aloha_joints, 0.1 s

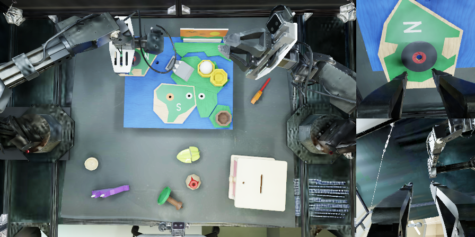R joints -43 -25 45 -47 -41 154, 182 -100 378, 23 96 16, -28 22 -93, 22. L joints 36 11 6 2 74 34, 240 160 125, 1 3 -100, -100 -1 -1, 31. Camera 6 -14 861, 5 2 -100, 0 -100 -2
[0.622, 0.185, 0.106, 0.035, 1.287, 0.598, 0.52, -0.754, -0.438, 0.779, -0.818, -0.719, 2.686, 0.37]

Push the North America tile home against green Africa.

[0.621, 0.178, 0.114, 0.039, 1.287, 0.604, 0.53, -0.754, -0.438, 0.779, -0.818, -0.719, 2.686, 0.36]
